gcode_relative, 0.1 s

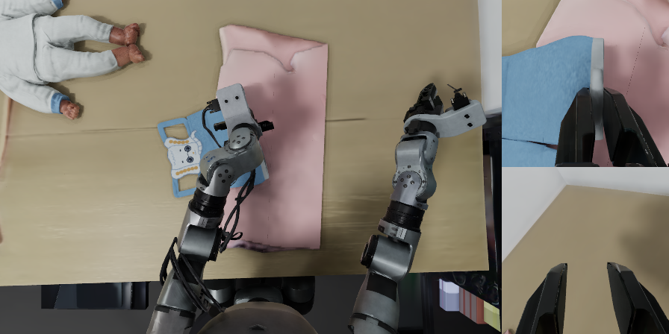R 459 -363 149, 77 -48 -42, -64 -60 -49, 29. L 432 30 116, 60 3 -80, 25 -96 15, 9. Camera 301 4 713, 1 2 -100, 0 -100 -2

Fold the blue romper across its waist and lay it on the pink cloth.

T1 G91 G1 X0.0 Y0.0 Z0.0 A0.0 B0.0 C0.0 S30.0
T2 G91 G1 X-4.3 Y-16.7 Z0.3 A-1.2 B-0.1 C-1.6 S0.0
